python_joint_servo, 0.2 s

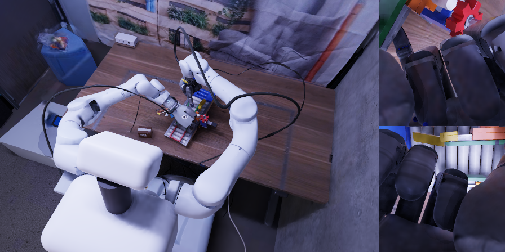R joints 35 -18 -97 -75 -8 3 65, 555 6 183, -21 -53 -82, -78 -41 46, 64, tips -59 -127 242, -54 -203 242, -19 -136 143, 4 -133 146, 21 -137 140. L joints 7 39 59 -94 106 -58 31, 484 -3 81, 59 -16 -79, -18 -98 6, 13, tips -77 155 213, -77 178 215, -35 142 113, -14 142 110, 7 145 107. Camera -170 -242 1221, 48 18 -86, 34 -94 0
right.servo_j([0.605, -0.320, -1.687, -1.308, -0.138, 0.047, 1.139])
right.gripper.move(0.064)
right.move_thumb(-0.059, -0.127, 0.242)
right.move_index(-0.054, -0.203, 0.242)
right.move_middle(-0.019, -0.136, 0.143)
right.move_ring(0.004, -0.133, 0.146)
right.move_little(0.021, -0.137, 0.140)
left.servo_j([0.114, 0.689, 1.021, -1.649, 1.843, -1.006, 0.534])
left.gripper.move(0.013)
left.move_thumb(-0.077, 0.155, 0.213)
left.move_index(-0.077, 0.178, 0.215)
left.move_middle(-0.035, 0.142, 0.113)
left.move_ring(-0.014, 0.142, 0.110)
left.move_little(0.007, 0.145, 0.107)

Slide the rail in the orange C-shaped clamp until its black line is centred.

right.gripper.move(0.066)
right.move_thumb(-0.058, -0.127, 0.242)
right.move_middle(-0.019, -0.135, 0.144)
left.servo_j([0.098, 0.678, 1.031, -1.627, 1.851, -1.010, 0.553])
left.gripper.move(0.000)
left.move_index(-0.077, 0.177, 0.215)
left.move_middle(-0.035, 0.142, 0.114)
